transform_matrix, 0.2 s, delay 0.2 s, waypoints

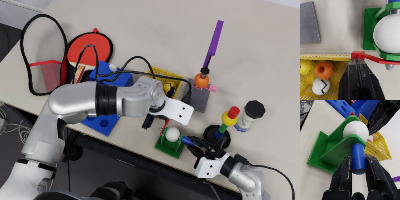R 307 -65 74, 25 93 -28, 71 1 70, 16. L 342 22 79, 21 -23 -95, -98 -2 -22, 0. Camera 74 -59 687, 43 21 -88, 44 -90 0
right matrix: -0.654 0.712 0.255 0.307 0.375 0.014 0.927 -0.065 0.656 0.702 -0.276 0.074; gripper: 0.016
left matrix: -0.034 -0.976 0.213 0.342 -0.972 -0.016 -0.232 0.022 0.230 -0.215 -0.949 0.079; gripper: 0.000

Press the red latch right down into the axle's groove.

right matrix: -0.656 0.713 0.247 0.307 0.373 0.022 0.927 -0.065 0.656 0.701 -0.280 0.074; gripper: 0.032
left matrix: -0.033 -0.982 0.187 0.337 -0.974 -0.010 -0.225 0.020 0.223 -0.190 -0.956 0.073
